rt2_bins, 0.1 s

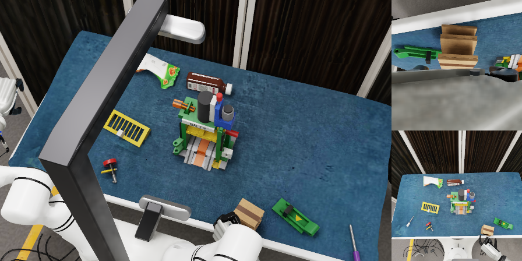R 206 -207 109, 69 -19 -70, 22 97 -4, 91, tips -14 50 144, -26 155 140, -27 81 80, -45 84 77, -63 89 72. L 315 492 271, 46 -10 -88, 88 20 43, 46, tips 11 72 142, 25 133 141, 30 85 81, 49 88 78, 67 93 74. Camera -295 -242 1502, 47 16 -87, 31 -95 0

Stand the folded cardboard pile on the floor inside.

0 132 127 124 128 128 128 18 128 128 128 128 128 128 128 128 128 128 128 128 128 128 128 128 128 128 128 128 128 127 128 128 128 128 128 128 128 128 128 128 128 128 128 128 128
